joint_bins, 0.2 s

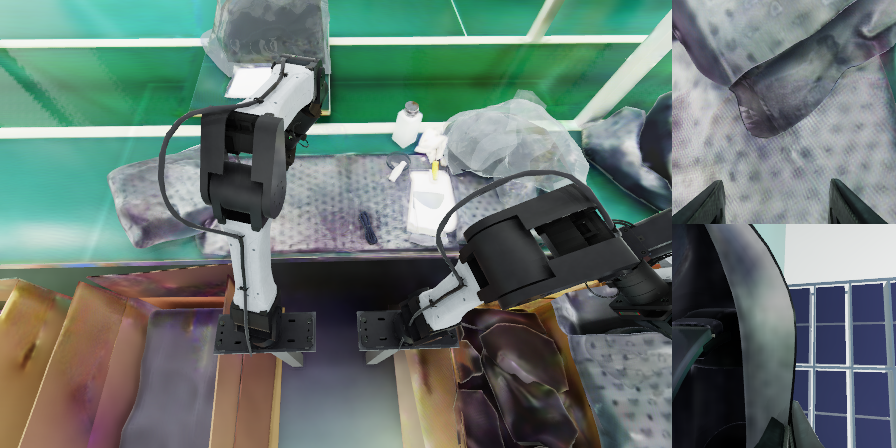R joints -76 93 49 13 65 -56, -56 -555 186, -79 -57 -22, -23 -5 97, 2. L joints -15 113 96 -83 -33 -103, 353 156 139, 0 57 -82, 100 -6 -5, 51. Camera -113 12 701, 47 -2 -88, -2 -100 1

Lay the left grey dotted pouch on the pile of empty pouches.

121 134 129 130 132 131 0 129 135 131 125 128 116 130
